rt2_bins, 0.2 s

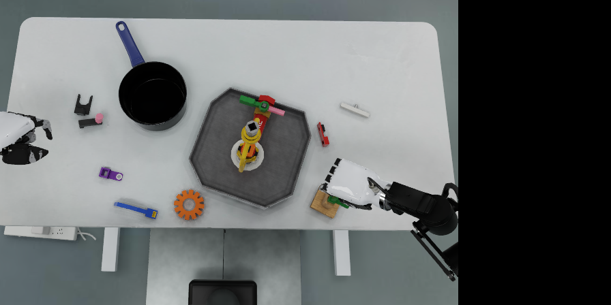R 314 -252 59, -29 13 -95, 47 88 -2, 13, tips -54 121 196, -56 172 188, -64 128 153, -84 130 144, -104 131 134. L 402 388 148, -11 -63 -77, 99 -17 0, 23, tips 38 128 191, 44 180 195, 56 131 159, 76 135 150, 96 137 141. Camera 181 -6 993, 24 0 -97, 2 -100 0

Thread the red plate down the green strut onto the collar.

0 138 122 134 128 128 128 208 128 128 128 128 128 128 128 128 128 128 128 128 128 128 128 128 128 128 128 128 128 178 128 128 128 128 128 128 128 128 128 128 128 128 128 128 128
